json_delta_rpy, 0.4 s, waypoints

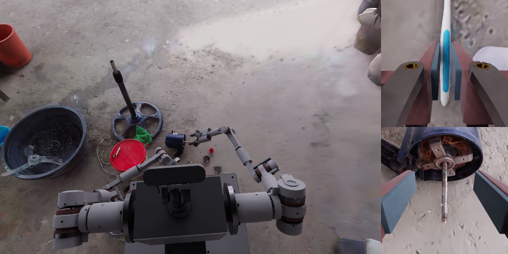R 595 -56 111, 20 66 -72, 97 -23 6, 58. L 399 35 35, -6 -34 -94, -72 -64 28, 9. Camera -132 -42 1502, 51 -1 -86, -6 -100 -2

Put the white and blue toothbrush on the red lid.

{"right": {"grip": 0.75}, "left": {"position": {"x": 2.0, "y": 79.6, "z": 117.5}, "rotation": {"roll": -0.2, "pitch": -0.1, "yaw": 0.1}, "grip": 0.00}}
